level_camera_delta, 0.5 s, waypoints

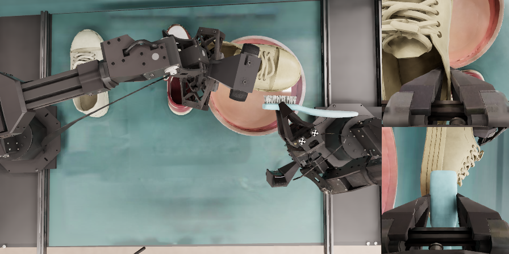R 206 641 63, -58 -7 81, -6 -99 -12, 31. L 60 614 133, 43 90 4, -22 15 -96, 4. Camera 854, 0 100 3, 100 0 0

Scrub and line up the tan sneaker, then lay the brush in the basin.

R498500490499500501469 L500499502500499499496
